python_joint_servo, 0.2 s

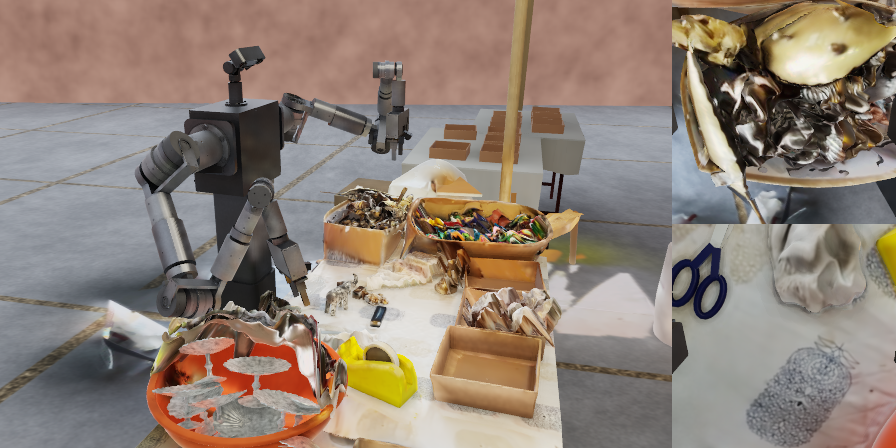R joints 130 -61 -90 -119 43 136 -20, 381 -394 147, 30 3 -95, 65 -73 18, 80. L joints -156 -61 127 -115 -83 134 -72, 423 407 350, 1 0 -100, -1 -100 0, 80. Camera 949 -1675 859, -32 88 -34, 94 34 0
right.servo_j([2.272, -1.069, -1.580, -2.077, 0.755, 2.368, -0.353])
right.gripper.move(0.080)
left.servo_j([-2.715, -1.064, 2.223, -2.004, -1.449, 2.336, -1.252])
left.gripper.move(0.080)

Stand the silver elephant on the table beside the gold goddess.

right.servo_j([2.344, -1.113, -1.679, -2.047, 0.851, 2.331, -0.272])
